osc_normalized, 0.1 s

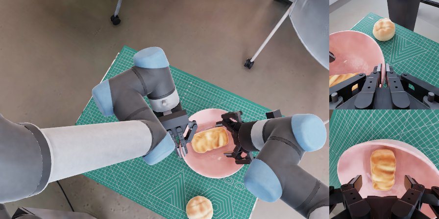R 494 -93 96, -5 46 -88, -66 -68 -32, 76. L 411 -1 91, -40 -53 -75, -67 73 -16, 6. Camera 224 -47 951, 30 16 -94, 47 -88 0

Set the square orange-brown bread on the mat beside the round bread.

[0.002, 0.017, -0.031, 0.007, -0.006, 0.000, -0.79, 0.000, 0.000, 0.000, 0.000, 0.000, 0.000, 1.00]
